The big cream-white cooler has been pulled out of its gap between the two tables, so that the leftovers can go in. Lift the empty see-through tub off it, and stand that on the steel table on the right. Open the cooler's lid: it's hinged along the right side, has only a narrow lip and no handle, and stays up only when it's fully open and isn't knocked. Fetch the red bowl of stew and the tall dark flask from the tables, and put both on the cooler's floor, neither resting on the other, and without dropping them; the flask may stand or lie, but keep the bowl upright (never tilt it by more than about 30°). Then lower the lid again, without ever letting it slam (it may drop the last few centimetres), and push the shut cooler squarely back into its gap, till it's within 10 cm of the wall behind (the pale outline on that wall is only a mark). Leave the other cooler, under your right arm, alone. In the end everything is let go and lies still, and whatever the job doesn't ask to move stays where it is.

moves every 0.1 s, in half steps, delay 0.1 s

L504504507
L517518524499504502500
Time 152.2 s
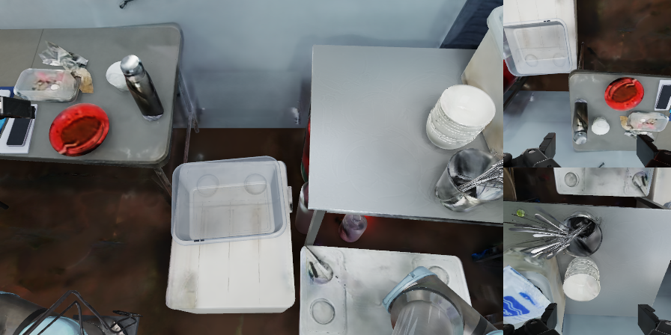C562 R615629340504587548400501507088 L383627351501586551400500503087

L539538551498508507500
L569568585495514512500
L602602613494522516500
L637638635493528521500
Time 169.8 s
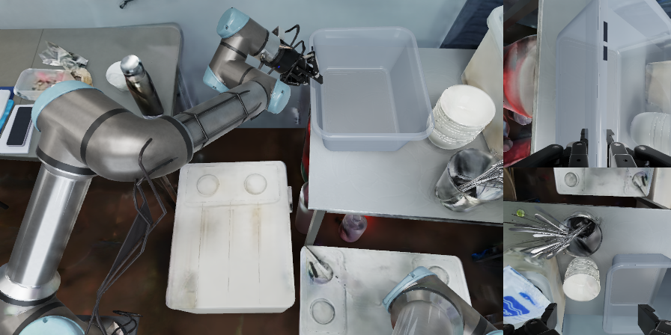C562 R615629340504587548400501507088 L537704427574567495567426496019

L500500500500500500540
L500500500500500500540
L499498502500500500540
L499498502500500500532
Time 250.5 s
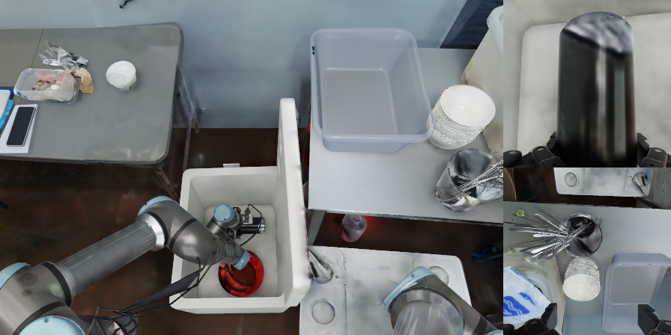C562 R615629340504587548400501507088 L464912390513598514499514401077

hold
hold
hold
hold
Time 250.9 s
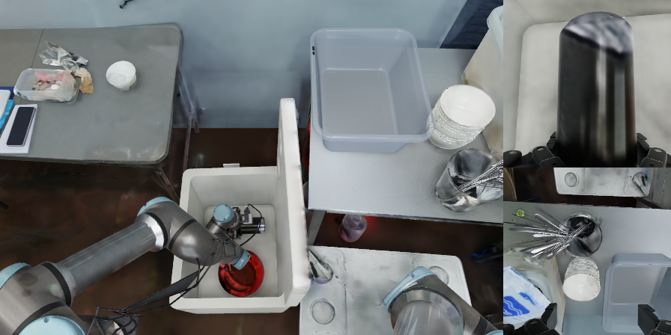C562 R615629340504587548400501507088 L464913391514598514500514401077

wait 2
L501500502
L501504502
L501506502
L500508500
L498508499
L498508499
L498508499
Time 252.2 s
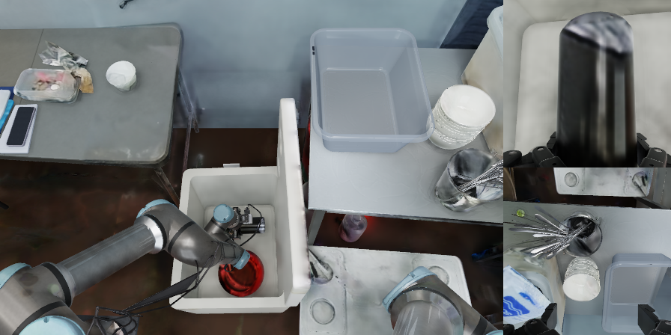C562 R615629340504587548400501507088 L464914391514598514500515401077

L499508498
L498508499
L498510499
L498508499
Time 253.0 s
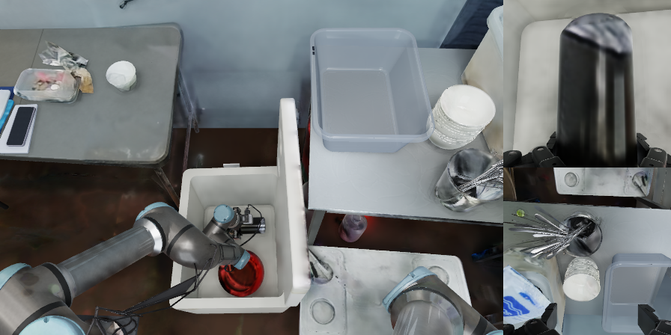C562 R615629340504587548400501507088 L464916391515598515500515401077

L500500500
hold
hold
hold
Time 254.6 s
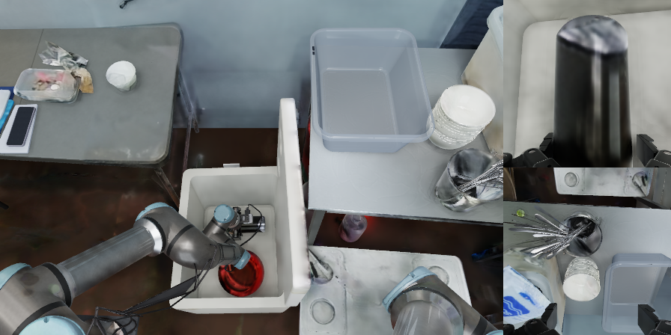C562 R615629340504587548400501507088 L465915391514598515500515401087

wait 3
L494464493
L489428489
L487380483499504498500
L486342481499506498500
L491320474499514498500
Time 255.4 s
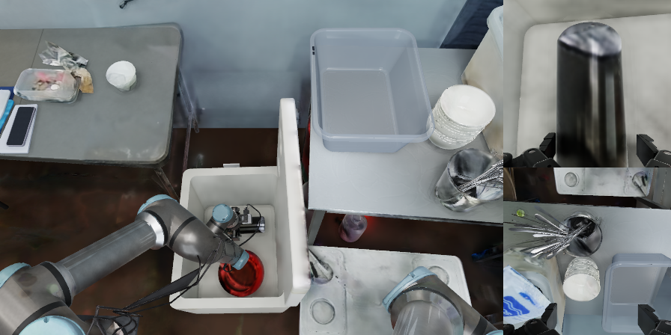C562 R615629340504587548400501507088 L463907389514598514499514401087

L492354479499512498500
L497348474499518498500
L500342471499522498500
L501328465499528498500
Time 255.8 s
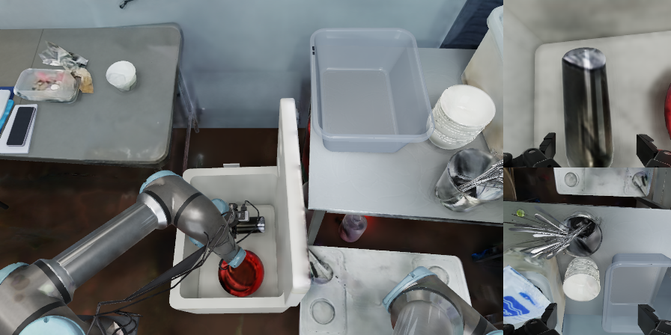C562 R615629340504587548400501507088 L462889386515598512493513401087

L503360472499522498500
L504352470499524498500
L504346468499526498500
L504330464499530496500
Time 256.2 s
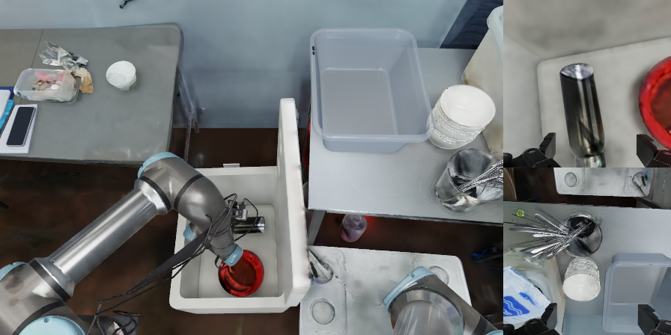C562 R615629340504587548400501507088 L462871381517598510483513402087

L505362472499524498500
L504354470499526498500
L506348467499526498500
L506330463499530496500
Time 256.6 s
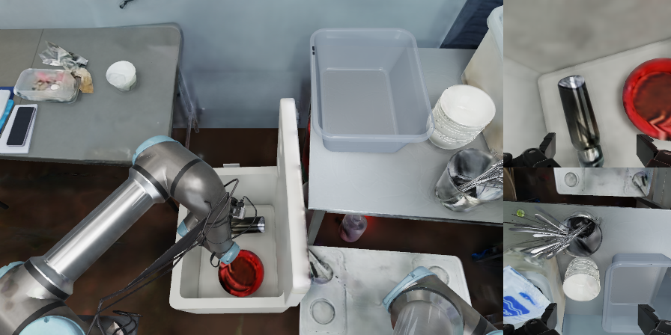C562 R615629340504587548400501507088 L462853377519598507472512405087

L507316459497534497500
L508354469499526496500
L507352467498528499500
L511348464498530499500
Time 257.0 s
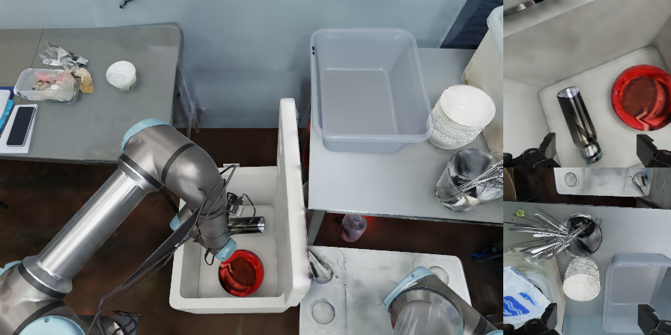C562 R615629340504587548400501507088 L463834373520598503461511409087

L512332459498536499500
L516318454497540497500
L513356463499532496500
L516354460497534497500
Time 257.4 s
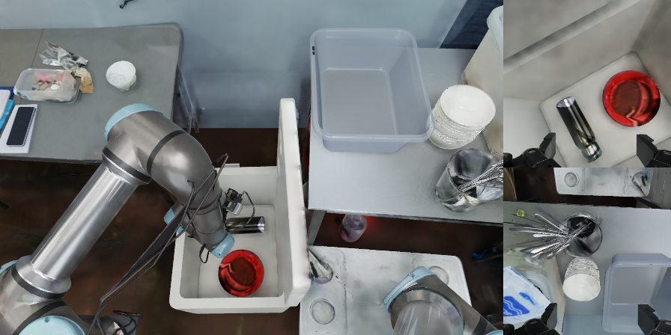C562 R615629340504587548400501507088 L464814368521598499448510415087

L517350458497536497500
L521334455497540497500
L522320450497544497500
L518358462498534499500
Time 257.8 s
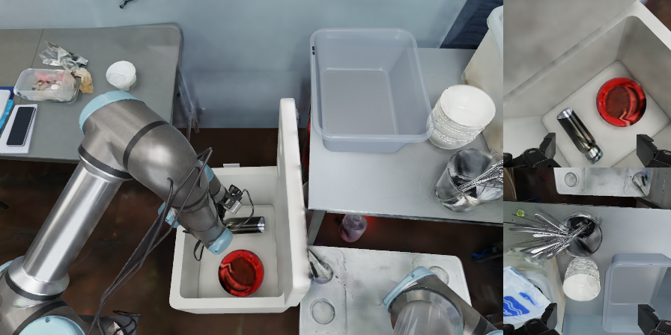C562 R615629340504587548400501507088 L466797362522597494436509424087

L518354460498536499500
L517350458497538497500
L521334455497542497500
L522320450497544497500
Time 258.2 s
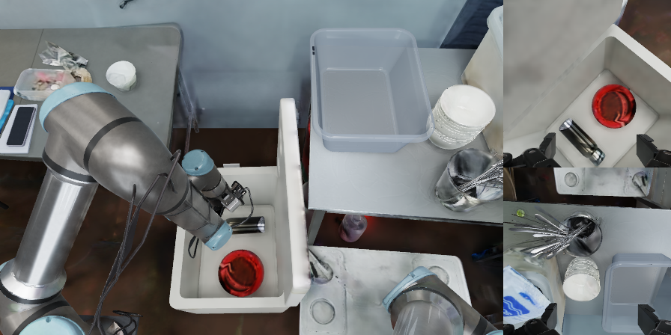C562 R615629340504587548400501507088 L468779357521597489425509434087

L518358462497536497500
L518354460497536497500
L517350458497538497500
L520334453497540497500
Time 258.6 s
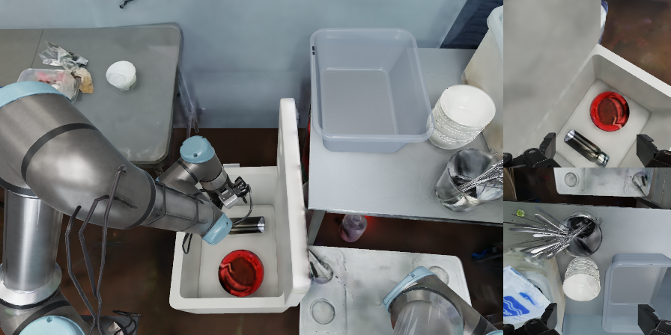C562 R615629340504587548400501507088 L471760352520597484416509447087

L525322449497544497500
L520360459499534496500
L524356460499536496500
L536352459499534496500
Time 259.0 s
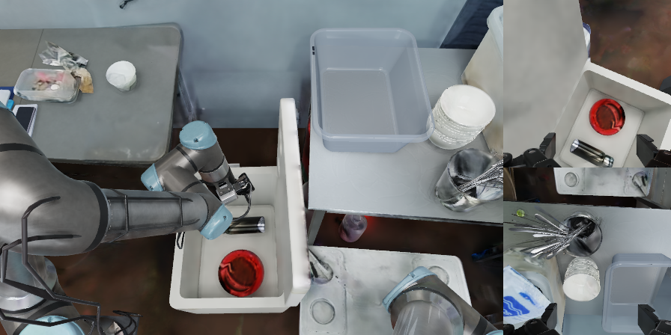C562 R615629340504587548400501507088 L473742346518596480408509461087

L549340453497536497500
L544372463498528499500
L560370461498528499500
L574370459499528498500
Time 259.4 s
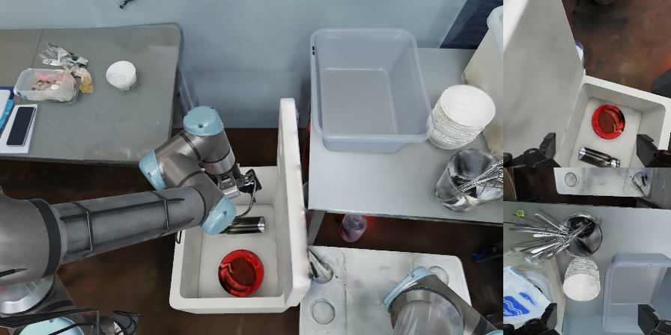C562 R615629340504587548400501507088 L478725341516596476404509474087

L595366455499528498500
L615362452499526496500
L593392462499520498500
L606396463499518498500
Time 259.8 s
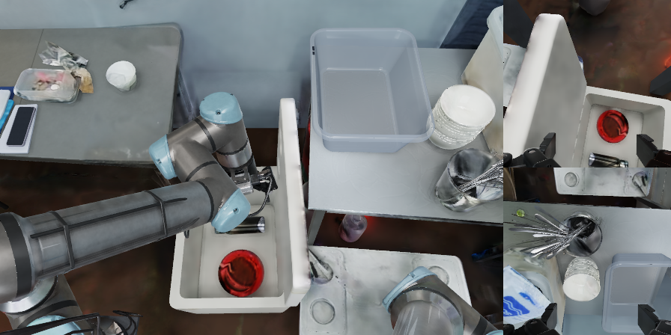C562 R615629340504587548400501507088 L490710336513596474402509484087

L614398460499516498500
L630392458499516498500
L605414467499512498500
L613412465499514498500
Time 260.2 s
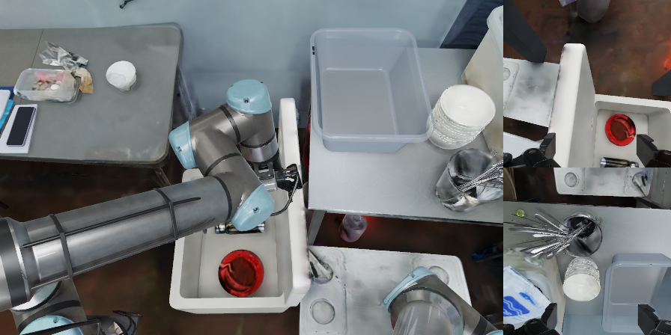C562 R615629340504587548400501507088 L503698331512595472401510491087

L582436473499510498500
L559454482499506498500
L535472490
L519484495
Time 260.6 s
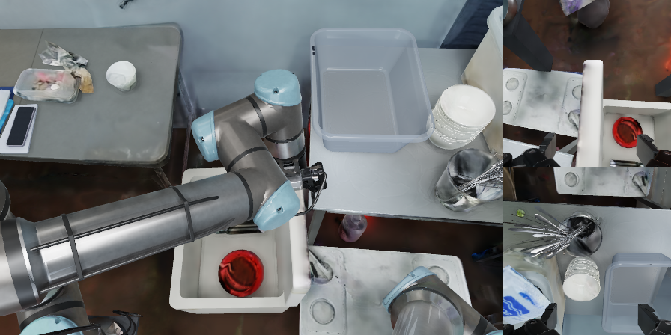C562 R615629340504587548400501507088 L512692328511595471401510495087

L510490499
L506494500
L502496501
hold
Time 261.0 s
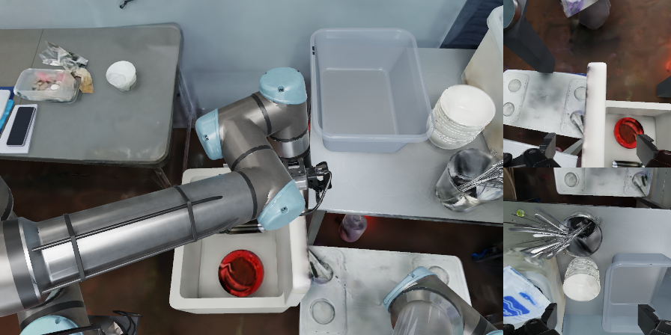C562 R615629340504587548400501507088 L513690328512595471401510495087

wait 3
L503520503
L510568506
L517632510
L515696510
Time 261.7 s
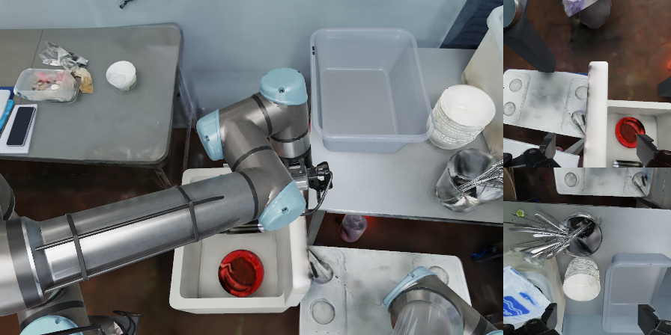C562 R615629340504587548400501507088 L514694328512595472401511495087

L510734508
L501738502
L493700498
L489640497
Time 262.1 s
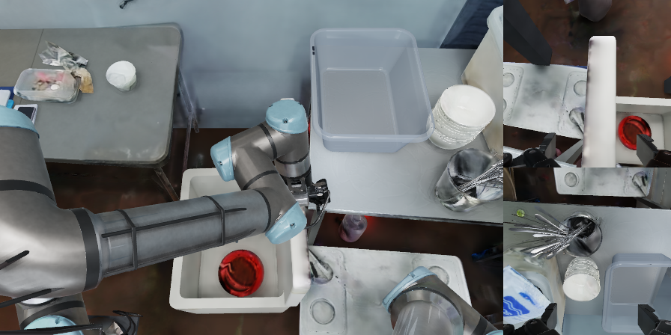C562 R615629340504587548400501507088 L516721329512595472401511495087

L491586496
L493546498
L496524499
L496512499
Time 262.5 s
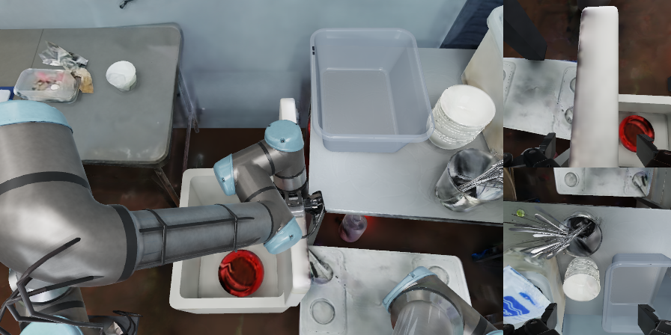C562 R615629340504587548400501507088 L515731329512595472401511495087

L496508501
L496504501
hold
hold
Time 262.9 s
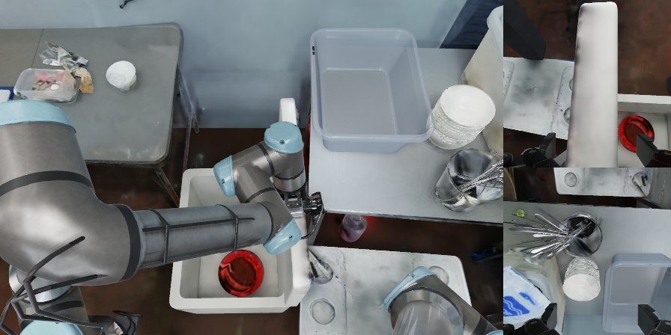C562 R615629340504587548400501507088 L515732329512595471401511495087

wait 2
L489500499498502499500
L477500498496502495500
L466500497494502493500
L460500497493502489500
L456500498491502490500
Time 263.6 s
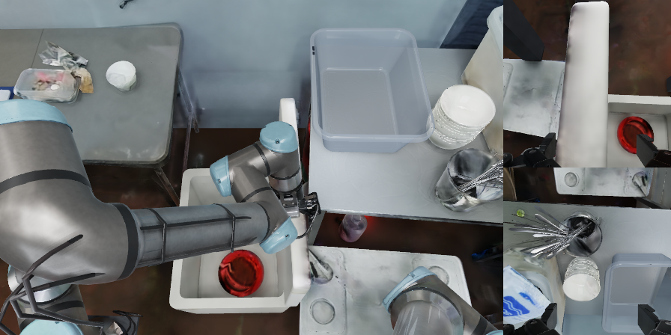C562 R615629340504587548400501507088 L512732329513594470401512495087

L456500498490502488500
L454500498491502490500
L454502498491502490500
L454502498491502490500
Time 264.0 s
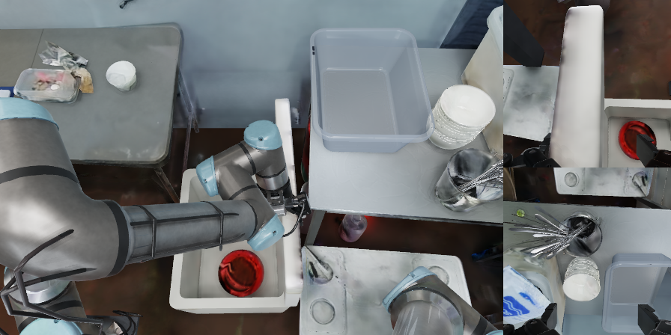C562 R615629340504587548400501507088 L506733329516593466401516496087

L454504498491502490500
L454504498492502492500
L454504498492502492500
L454506498492502492500
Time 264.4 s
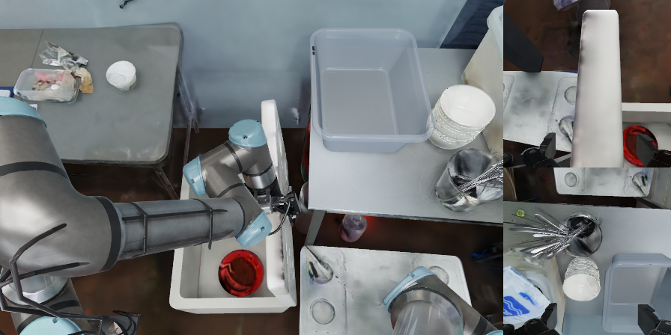C562 R615629340504587548400501507088 L500734328519591462402519496087

L456504500492502492500
L456506500492502492500
L456508500492502492500
L456508500491502490500
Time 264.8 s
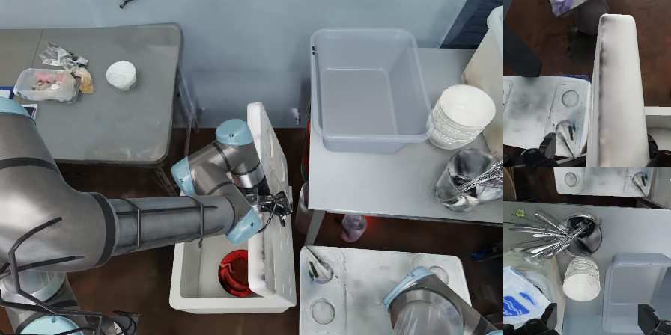C562 R615629340504587548400501507088 L494735328521589459402522496087

L456510498489504491500
L456510498489504491500
L456512498490504492500
L454512498490502492500
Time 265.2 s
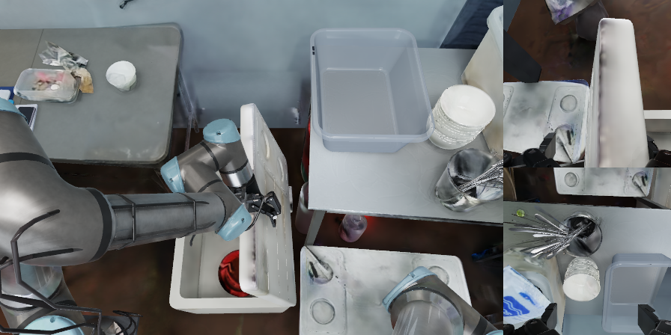C562 R615629340504587548400501507088 L489736328524586455403525496087

L456512498492502492500
L456514498492502492500
L456514498492502492500
L456516500492502492500
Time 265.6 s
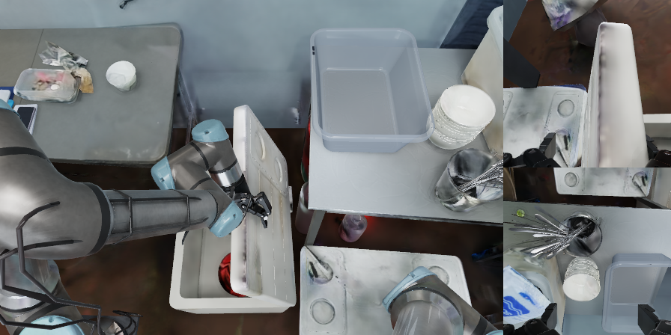C562 R615629340504587548400501507088 L483737328526583451404528496087

L456516500493502491500
L456518500494502493500
L456518500494502493500
L456518500493502491500
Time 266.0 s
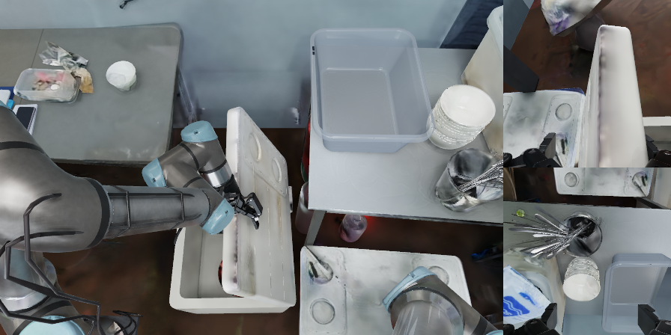C562 R615629340504587548400501507088 L478740328528581449405530496087

L458518499493502491500
L458518499495502491500
L458520499495502491500
L458520499497502490500
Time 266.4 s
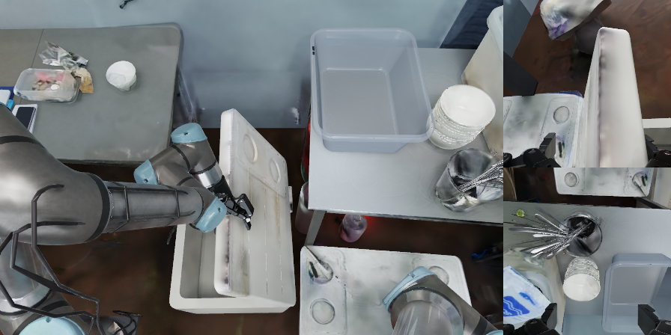C562 R615629340504587548400501507088 L473742328530579446406534496087

L460522499499502490500
L460522499499500490500
L460524499499500490500
L458524499499500490500
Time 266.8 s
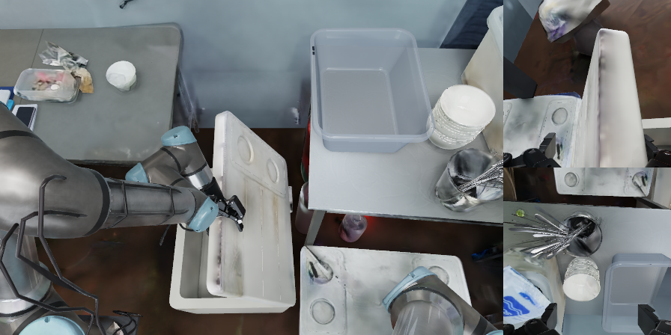C562 R615629340504587548400501507088 L468745328533577446407537497087

L461522500499500490500
L461524500501500489500
L463524500501500487500
L463526500501500487500
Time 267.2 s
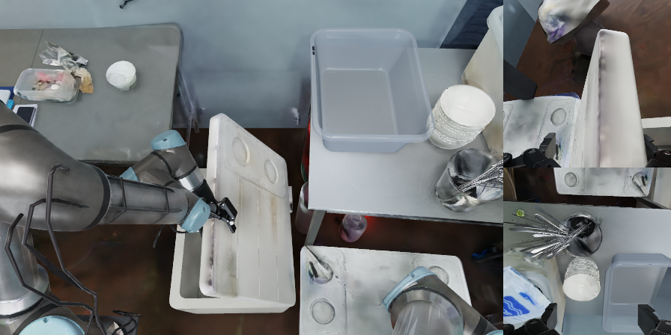C562 R615629340504587548400501507088 L462748328536576446409541497087

L463526500501500487500
L463526500501500487500
L463526500500500485500
L463528500502500485500
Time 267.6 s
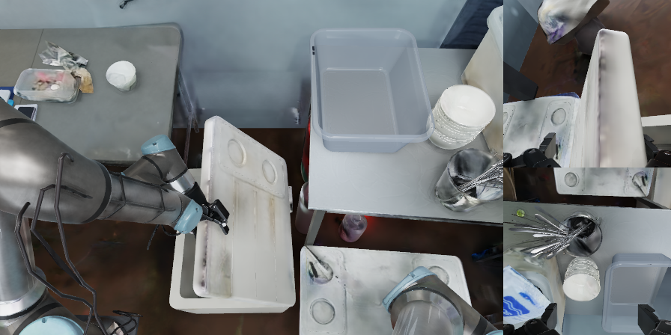C562 R615629340504587548400501507088 L458751328540574446411546497087

L465526499502500485500
L465528501503500487500
L465528501503498487500
L465530501505498486500
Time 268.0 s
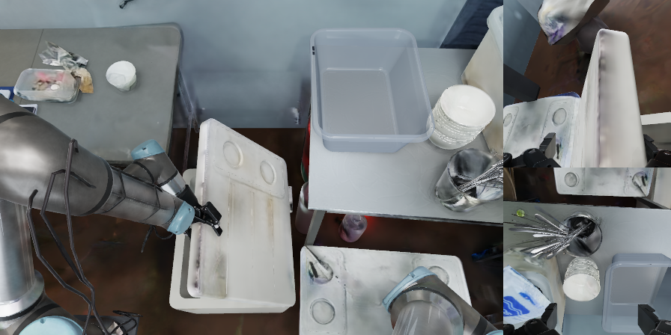C562 R615629340504587548400501507088 L453754328544572446414551497087

L465530501505498486500
L465532501505498486500
L465532501505498486500
L467532501505496486500
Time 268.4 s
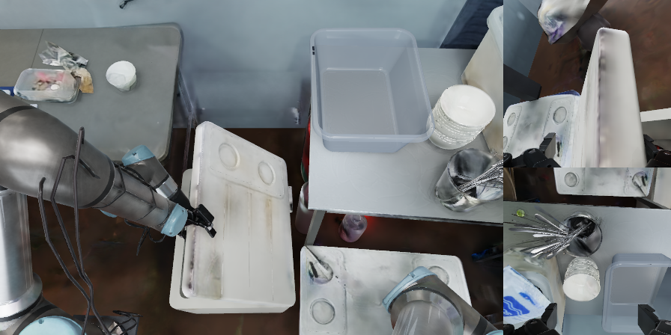C562 R615629340504587548400501507088 L449758328549570448417555497087

L467530501505496486500
L469532500505496486500
L469532500506496486500
L469534500506496486500
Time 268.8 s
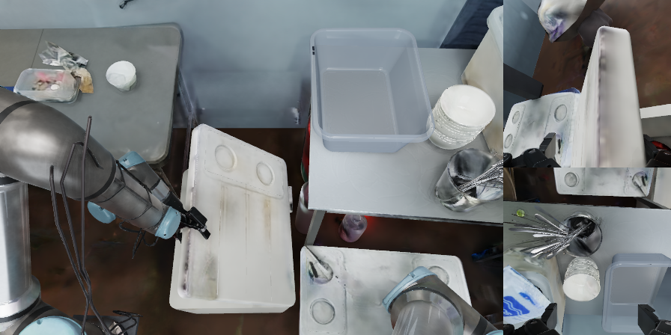C562 R615629340504587548400501507088 L445762328553569450420560497087

L469534500506496484500
L469534500506496484500
L469536500506496484500
L469536500506496484500
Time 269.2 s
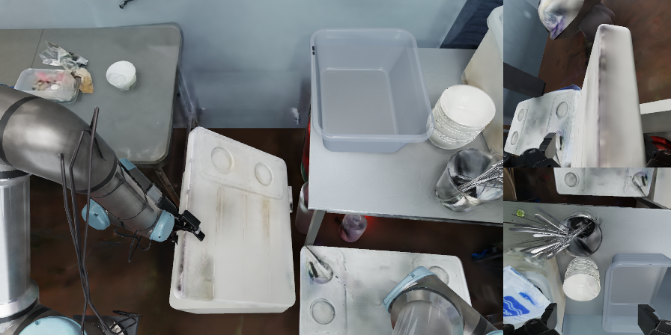C562 R615629340504587548400501507088 L441766328558566453424565498087

L473532501505496486500
L473532501505496486500
L475534501506496484500
L476536503505496482500
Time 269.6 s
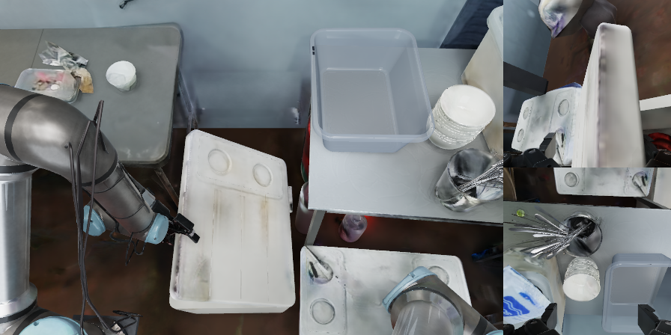C562 R615629340504587548400501507088 L437770328563564455428569498087

L474536503505494482500
L474538503505494482500
L474538503505494482500
L476536503505494482500
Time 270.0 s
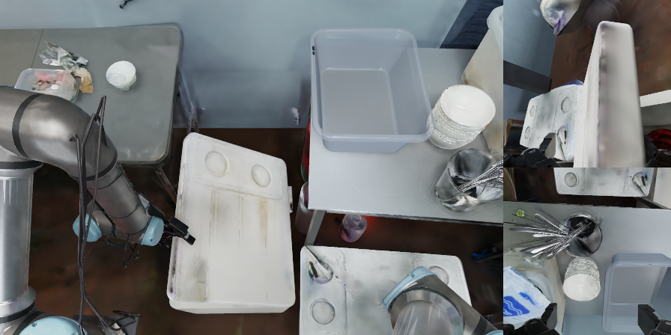C562 R615629340504587548400501507088 L434775328568560458433574498087

L478536504505496482500
L478536504505496482500
L478538504505496482500
L478540504505496480500
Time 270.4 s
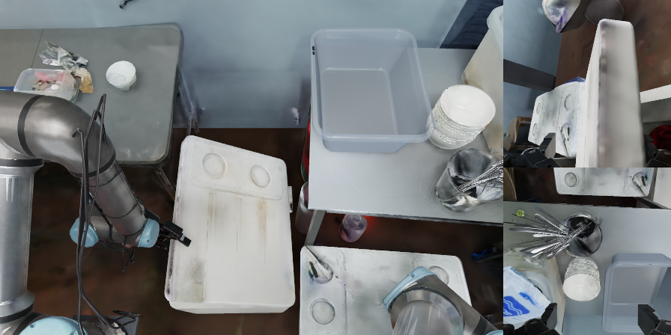C562 R615629340504587548400501507088 L431780328573556460439579498087

L478540504505494480500
L478540504505494480500
L478538504503494482500
L480538503503496482500
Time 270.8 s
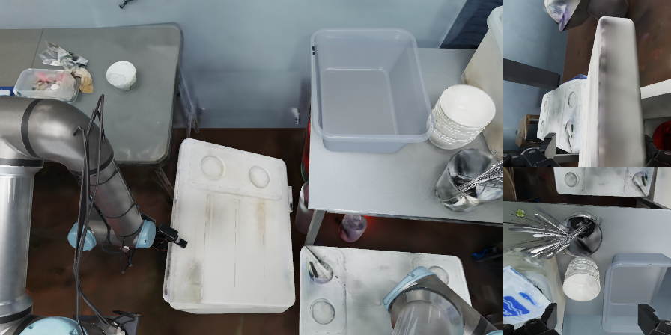C562 R615629340504587548400501507088 L428784328578550463445584499087

L480540503503496482500
L480542501503496481500
L480542501503496481500
L482544503503496481500
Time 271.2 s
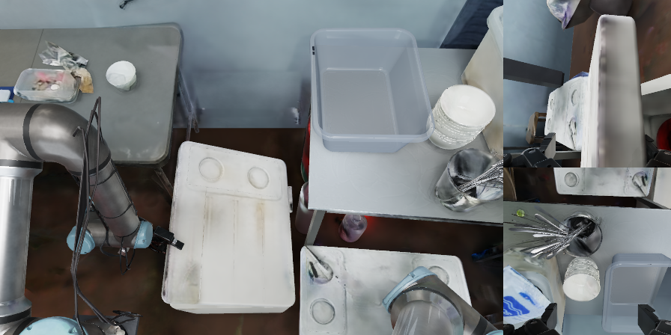C562 R615629340504587548400501507088 L425789328582545465452588499087

L482544503503498481500
L482544503501498481500
L482544503501498481500
L482544503501496481500
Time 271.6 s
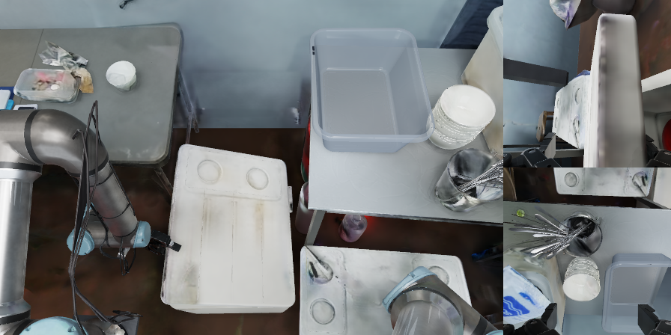C562 R615629340504587548400501507088 L423795328586538466459591499087

L484544502501496481500
L485544504503496481500
L485544504503496481500
L485544504503498481500
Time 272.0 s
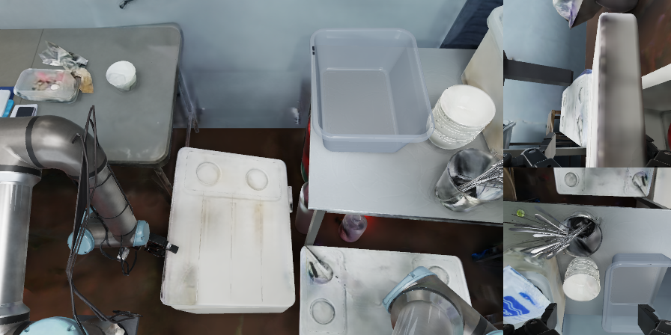C562 R615629340504587548400501507088 L421800329589532467466594499087

L485544504501498481500
L487546504501496481500
L488546503501494481500
L488546503503492481500
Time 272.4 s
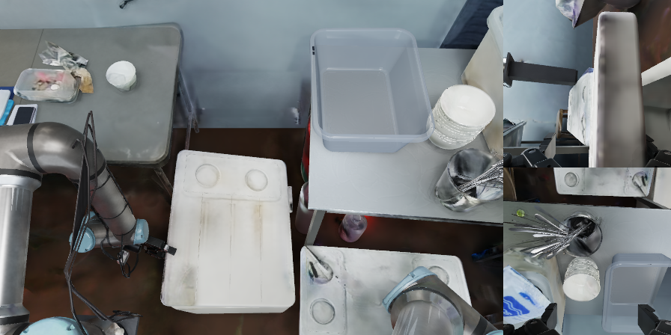C562 R615629340504587548400501507088 L419805329592525468474596499087

L488546503503492481500
L488546503503490481500
L488548503503490481500
L491540505502492485500
